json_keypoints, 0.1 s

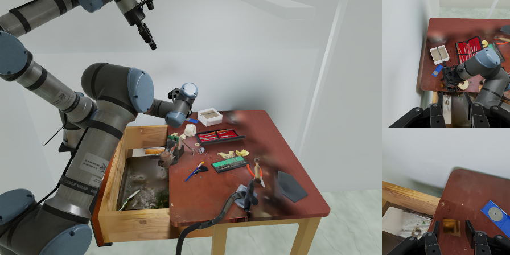R 462 404 24, -17 56 -81, 96 29 0, 44. L 373 371 426, 47 0 -88, 0 -100 0, 35. Camera 386 -820 742, 11 84 -53, 99 -12 1
{"right": {"points": [482.2, 335.9, 120.5, 431.7, 394.5, 23.4, 492.7, 412.8, 23.6]}, "left": {"points": [316.2, 370.9, 532.2, 373.0, 344.2, 426.4, 372.9, 398.7, 426.6]}}

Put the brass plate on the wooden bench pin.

{"right": {"points": [481.3, 336.0, 115.6, 430.6, 394.6, 18.5, 492.2, 412.9, 18.6]}, "left": {"points": [316.2, 370.9, 532.2, 373.0, 344.3, 426.4, 372.9, 398.7, 426.6]}}
